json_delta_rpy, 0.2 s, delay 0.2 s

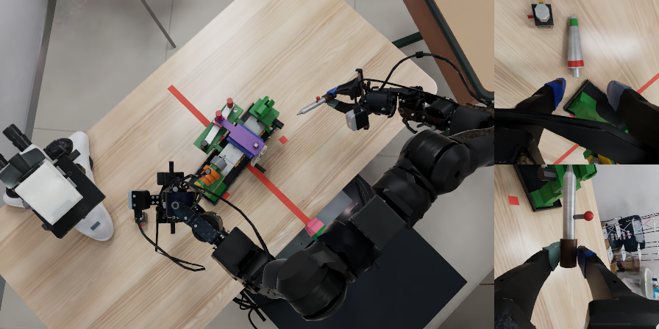R 263 -230 158, 76 45 -47, 61 -25 75, 20. L 369 222 117, 39 2 -92, 70 -66 28, 50. Camera 67 239 1402, 17 -16 -97, -69 -72 0

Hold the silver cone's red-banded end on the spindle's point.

{"right": {"position": {"x": -3.5, "y": 0.3, "z": 3.5}, "rotation": {"roll": -1.5, "pitch": -1.3, "yaw": 2.6}, "grip": 0.08}, "left": {"position": {"x": -0.3, "y": 0.6, "z": -19.4}, "rotation": {"roll": 0.3, "pitch": -0.1, "yaw": -0.2}}}
